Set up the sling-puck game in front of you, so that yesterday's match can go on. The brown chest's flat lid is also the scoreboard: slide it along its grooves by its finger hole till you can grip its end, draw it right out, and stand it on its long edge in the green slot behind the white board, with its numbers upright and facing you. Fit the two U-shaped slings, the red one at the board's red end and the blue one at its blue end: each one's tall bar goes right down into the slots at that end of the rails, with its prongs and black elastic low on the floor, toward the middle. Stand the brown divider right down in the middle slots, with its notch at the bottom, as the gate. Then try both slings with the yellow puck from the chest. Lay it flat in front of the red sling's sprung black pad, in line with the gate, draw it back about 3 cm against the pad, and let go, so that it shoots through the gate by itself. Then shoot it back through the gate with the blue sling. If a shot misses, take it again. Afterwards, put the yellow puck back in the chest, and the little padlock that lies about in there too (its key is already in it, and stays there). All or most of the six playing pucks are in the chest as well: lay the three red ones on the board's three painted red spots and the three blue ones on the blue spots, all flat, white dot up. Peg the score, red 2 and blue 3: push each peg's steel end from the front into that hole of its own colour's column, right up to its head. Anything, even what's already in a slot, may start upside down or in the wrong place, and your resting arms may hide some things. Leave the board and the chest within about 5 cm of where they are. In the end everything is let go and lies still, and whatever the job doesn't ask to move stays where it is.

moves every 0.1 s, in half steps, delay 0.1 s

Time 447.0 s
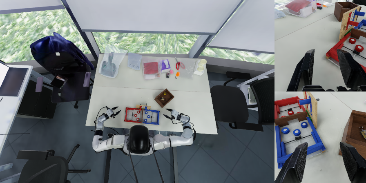C571 R560756292420542544548501587051e583708240 L461761299579523557559499419037e426739227

R509506494
R509508494
R509508494
R509506494
R509506494
R509506494
R509506494
R509506494
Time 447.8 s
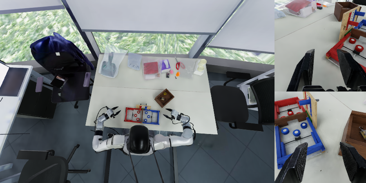C571 R560757292421542544549501587051e583708240 L461761299579523557559499419037e426739227

R507506497
R506504499
hold
hold
